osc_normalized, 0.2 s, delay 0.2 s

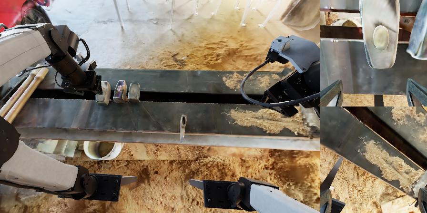R 244 -285 267, 29 -4 -96, 57 -79 21, 98. L 327 293 106, 4 1 -100, 6 -100 0, 73. Camera 51 -6 549, 45 4 -89, 5 -100 -2

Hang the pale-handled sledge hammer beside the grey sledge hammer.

[0.000, 0.000, 0.000, 0.000, 0.000, 0.000, -1.00, -0.003, -0.001, 0.000, 0.004, 0.005, 0.000, -0.49]
